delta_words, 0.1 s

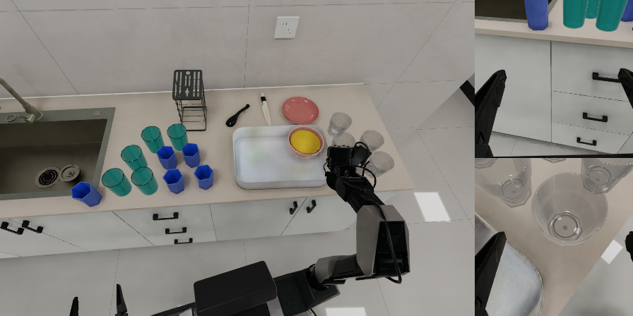R 415 751 423, 58 58 57, 69 1 -72, 105. L -367 782 28, -29 2 96, 96 -1 29, 106. Camera 869, 2 85 52, 100 -2 0

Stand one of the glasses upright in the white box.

R right 24 down 20 away 14 tipaway 0
